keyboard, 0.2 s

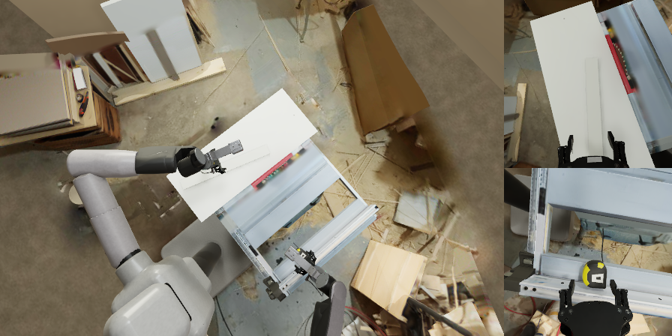R 223 1134 -248, -14 99 10, 67 1 74, 70. L -134 1055 176, 23 96 17, 40 7 -92, 70. Camera 1201, 0 99 14, 100 0 0

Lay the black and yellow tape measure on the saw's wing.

R> a3 r33 s23
